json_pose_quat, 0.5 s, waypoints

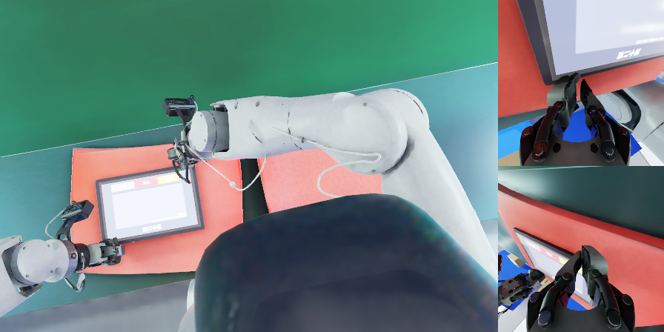R 378 168 37, 4 51 -86, 1 -86 -51, 0. L 186 337 38, -3 -42 -91, 6 -91 42, 0. Camera 188 27 958, 15 -3 -99, -19 -98 0
{"right": {"position": [0.378, 0.168, 0.037], "rotation": [0.264, -0.964, 0.002, -0.018], "gripper": 0.000}, "left": {"position": [0.186, 0.337, 0.038], "rotation": [0.214, 0.976, 0.028, -0.021], "gripper": 0.000}}

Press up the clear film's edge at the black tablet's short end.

{"right": {"position": [0.352, 0.147, 0.033], "rotation": [0.257, -0.966, 0.007, -0.004]}, "left": {"position": [0.213, 0.359, 0.036], "rotation": [0.209, 0.978, 0.009, -0.024]}}
